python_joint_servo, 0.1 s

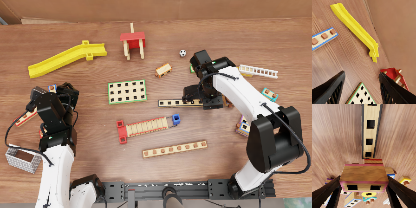R joints 20 105 78 -67 14 -70, 324 -183 90, 6 -25 -97, 100 3 5, 63. L joints 16 62 30 1 0 -53, 334 345 168, 83 23 -51, 55 -46 69, 54. Camera 27 32 872, 34 0 -94, -2 -100 -1
right.servo_j([0.341, 1.839, 1.363, -1.164, 0.248, -1.228])
right.gripper.move(0.063)
left.servo_j([0.277, 1.078, 0.530, 0.018, -0.001, -0.926])
left.gripper.move(0.054)

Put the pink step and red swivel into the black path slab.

right.servo_j([0.337, 1.870, 1.368, -1.169, 0.229, -1.216])
right.gripper.move(0.023)
